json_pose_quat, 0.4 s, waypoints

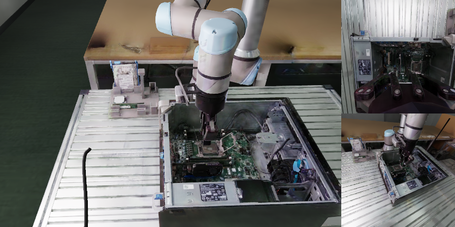R 456 -70 218, 0 0 -100, -100 -2 1, 37. Camera 981 -187 764, -75 3 -66, 3 100 0
{"arm": {"position": [0.456, -0.070, 0.218], "rotation": [0.003, 0.716, -0.698, 0.000], "gripper": 0.037}}

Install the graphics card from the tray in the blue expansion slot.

{"done": true}
